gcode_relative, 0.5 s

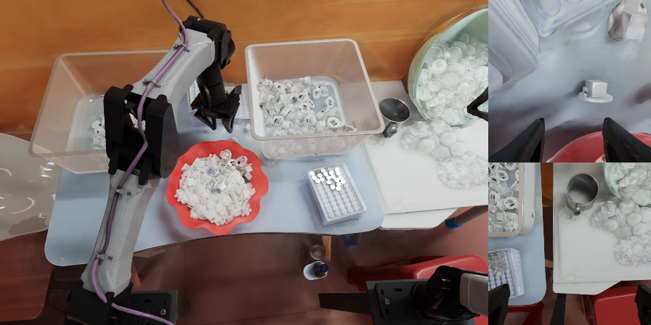R 274 -353 314, 47 0 -88, 2 -100 1, 90. L 417 106 57, -24 -14 -96, -35 -91 22, 42. Camera 23 78 652, 44 -4 -90, -4 -100 2

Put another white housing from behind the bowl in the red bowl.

T2 G91 G1 X-0.3 Y0.1 Z-0.1 A0.2 B0.4 C-0.2 S41.8
